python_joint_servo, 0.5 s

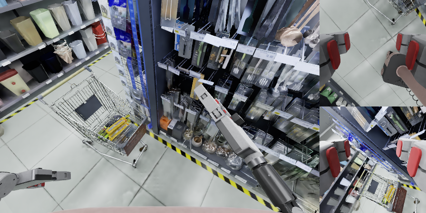R joints -122 84 -154 124 -96 -43 -65, 494 -173 1387, 96 26 -9, 11 -64 -76, 106. L joints -66 -80 90 -126 -4 87 -22, 283 553 1000, 24 7 -97, 25 -97 0, 106. Torso joints 412. Base. Camera 80 1 1827, 64 2 -77, 1 -100 -2
right.servo_j([-2.136, 1.459, -2.687, 2.168, -1.670, -0.748, -1.140])
right.gripper.move(0.106)
left.servo_j([-1.144, -1.392, 1.572, -2.194, -0.077, 1.520, -0.385])
left.gripper.move(0.106)
torso.move(0.412)
base.move(0.000, 0.000, 0.000)

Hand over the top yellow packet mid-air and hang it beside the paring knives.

base.move(0.020, 0.015, -0.035)
